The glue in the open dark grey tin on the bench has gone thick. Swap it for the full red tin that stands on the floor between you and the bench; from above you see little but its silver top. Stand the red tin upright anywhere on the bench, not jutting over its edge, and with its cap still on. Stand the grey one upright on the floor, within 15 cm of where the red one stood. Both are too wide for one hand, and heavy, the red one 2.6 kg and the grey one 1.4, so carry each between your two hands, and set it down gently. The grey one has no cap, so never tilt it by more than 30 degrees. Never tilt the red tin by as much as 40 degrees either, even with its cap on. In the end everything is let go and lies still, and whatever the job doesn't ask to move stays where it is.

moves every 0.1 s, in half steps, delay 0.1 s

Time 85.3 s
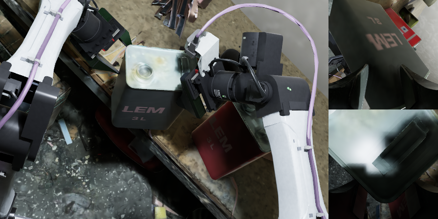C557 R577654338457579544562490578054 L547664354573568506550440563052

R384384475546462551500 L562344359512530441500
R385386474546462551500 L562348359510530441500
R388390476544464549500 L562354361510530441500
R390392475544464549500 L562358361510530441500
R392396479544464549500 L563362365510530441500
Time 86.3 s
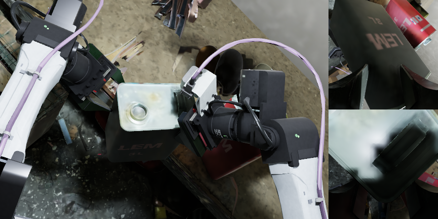C557 R575654317455580540556491582054 L544665331572569510547442567052

R396406511550466554500 L561382399517532438500
R397410515550468554500 L562384403519532438500
R398412519552468553500 L563388409521534437500
R400414522552468553500 L564388415523534439500
R401416528553470555500 L565388421525536438500
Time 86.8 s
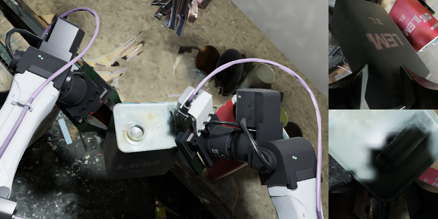C557 R576659309455581538554491583054 L544670322572569510545443569052

R402418530553470555500 L564390425525536438500
R403420536553470555500 L565392431527536438500
R403420538553472555500 L565392433527536438500
R404422542553472555500 L566392437527538438500
R407422546555472555500 L566392441529538436500
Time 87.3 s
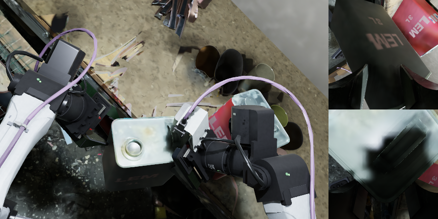C557 R577665303455582537554492584054 L546677316571569511545444569052

R407422549555474555500 L565392445531538435500
R408422551555474555500 L566392447531540435500
R406420554555474555500 L569392453529540436500
R406418556555474555500 L569396457527540436500
R407418558555474555500 L570396459527540436500
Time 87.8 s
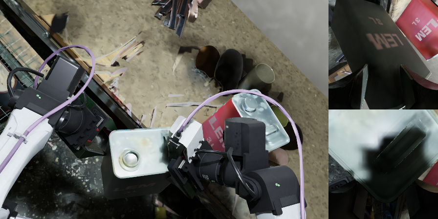C557 R578672301456582537554492584054 L547684313572569510544444570052

R407418558555474557500 L568396461527540438500
R406416562555474557500 L568392463527540438500
R406414562557474557500 L569390465527542436500
R406414564555474557500 L571392465527542436500
R406414564555474557500 L571392465527542436500
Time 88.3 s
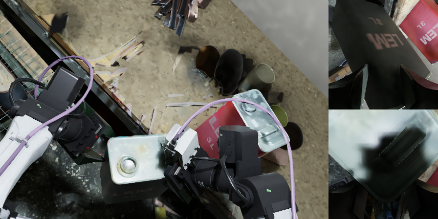C557 R579678299456582537554492583054 L548690312571569510545444569052

R406412564555472557500 L571390465527542434500
R404412566557472557500 L571390467527542434500
R404410566555472557500 L572388469527544434500
R404408566556474559500 L569386467525544436500
R404404566555474557500 L569382467525544436500
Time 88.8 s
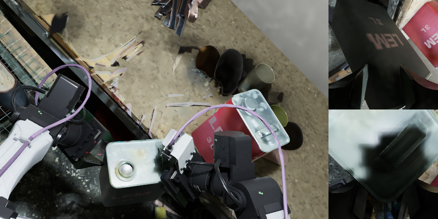C557 R580683299457583536555492583054 L548695311572569510545444570052

R404402564555472557500 L567380465523542437500
R404398564555472557500 L567376463523542435500
R402394565555472557500 L567372465523542435500
R402390565555472557500 L567368465523542437500
R402388567555472557500 L567366465523542437500
